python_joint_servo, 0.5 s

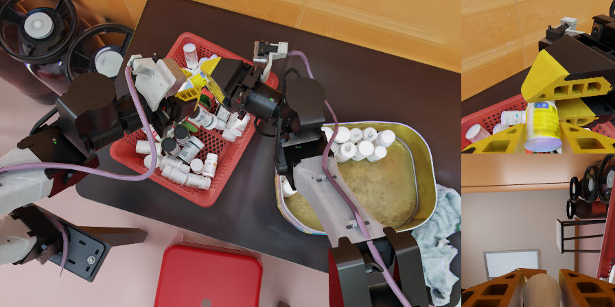R joints 39 133 86 46 -48 90, 390 156 177, 7 100 -1, -2 -1 -100, 25. L joints -16 70 30 22 12 3, 355 171 183, 84 -45 -30, -48 -88 0, 24. Camera 164 8 768, 19 8 -98, 44 -90 1
right.servo_j([0.673, 2.315, 1.499, 0.796, -0.829, 1.576])
right.gripper.move(0.025)
left.servo_j([-0.283, 1.228, 0.520, 0.392, 0.203, 0.059])
left.gripper.move(0.024)

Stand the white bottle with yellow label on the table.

right.servo_j([0.671, 2.308, 1.477, 0.811, -0.831, 1.575])
right.gripper.move(0.018)
left.servo_j([-0.282, 1.234, 0.520, 0.384, 0.206, 0.062])
left.gripper.move(0.021)
